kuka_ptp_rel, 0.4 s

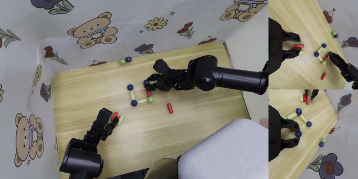R joints -54 -40 83 -100 -76 36 -14, 422 1 28, 30 52 -80, 75 -65 -14, 34. L joints 32 39 -1 -140 10 61 -24, 286 214 36, 41 -36 -84, -67 -74 0, 27. Camera 197 125 956, 21 -5 -98, -22 -97 0

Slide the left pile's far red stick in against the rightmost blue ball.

R: PTP_REL {A1 0.29, A2 -0.13, A3 0.11, A4 -0.25, A5 0.16, A6 -0.24, A7 -0.18}
R: GRIP(0.0)
L: PTP_REL {A1 -1.44, A2 0.04, A3 -1.11, A4 2.68, A5 -0.21, A6 -1.56, A7 -0.16}
L: GRIP(26.2)
